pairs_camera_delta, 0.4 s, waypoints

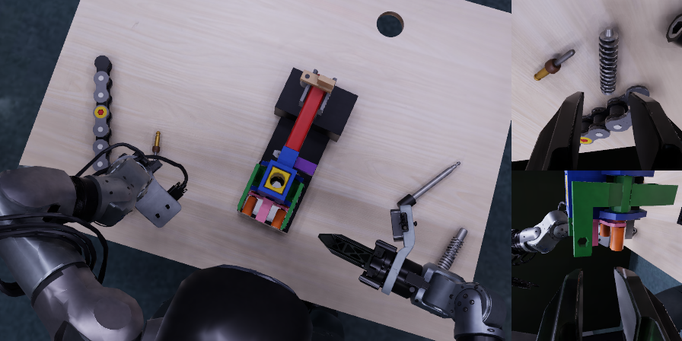R 98 97 881, -88 -41 25, 19 19 96, 21. L -201 0 1040, -15 -8 99, -73 68 -6, 30. Camera 1082, 0 -17 -99

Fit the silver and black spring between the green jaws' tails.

R: position x=+0 y=+0 z=+0 rotation rx=+0.1 ry=-0.1 rz=+0.0 grip=+1 | L: position x=-3 y=+4 z=+1 rotation rx=-0.5 ry=-0.4 rz=-0.3 grip=+1
